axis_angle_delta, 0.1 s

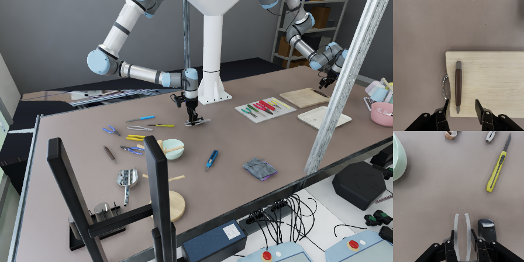R 392 -362 63, 0 0 -100, -99 14 0, 38. L 422 783 84, -34 3 -94, -8 -100 0, 56. Camera 1445 -870 789, -74 38 -56, 45 89 0

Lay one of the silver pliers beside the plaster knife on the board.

right position: 0.0 0.2 1.0; rotation: 0.51 -0.06 -0.86 0.1; gripper: 0.0
left position: -0.1 -0.2 1.0; gripper: 5.8
